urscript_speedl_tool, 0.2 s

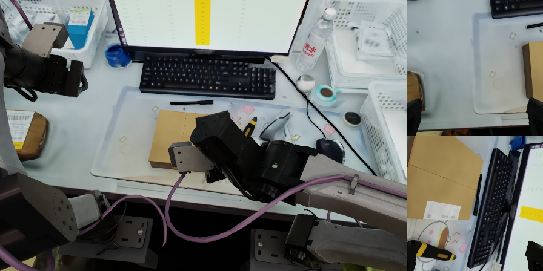R 17 521 289, -31 65 69, -17 -75 64, 89. L -288 437 376, 8 88 47, 99 0 -16, 90. Camera 709, 2 87 50, 100 -2 0

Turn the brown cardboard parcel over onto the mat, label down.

speedl(in_tool([-0.002, -0.001, 0.004, -0.01, -0.02, 0.02]), a=5) # right
rq_move(1) # right
speedl(in_tool([0.000, 0.000, 0.000, 0.00, 0.00, 0.00]), a=5) # left
rq_move(0) # left
